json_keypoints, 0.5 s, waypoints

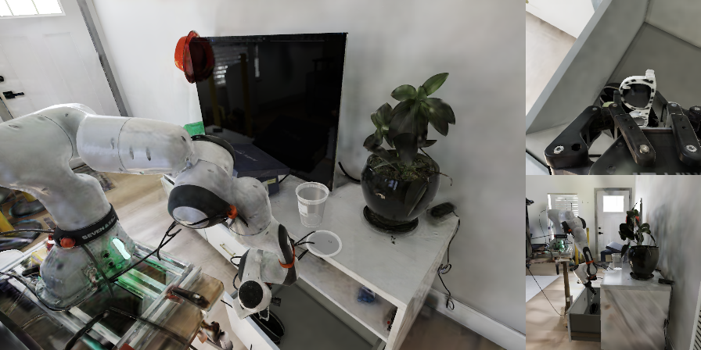R 295 -276 233, 49 20 -85, 21 -97 -10, 43. Camera -203 -629 1168, 73 45 -52, 48 -88 -9
{"arm": {"points": [236.7, -299.4, 335.5, 288.3, -245.1, 236.6, 301.8, -306.4, 230.0]}}

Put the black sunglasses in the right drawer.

{"arm": {"points": [246.8, -286.8, 305.1, 304.6, -254.8, 204.3, 307.2, -276.9, 201.3]}}
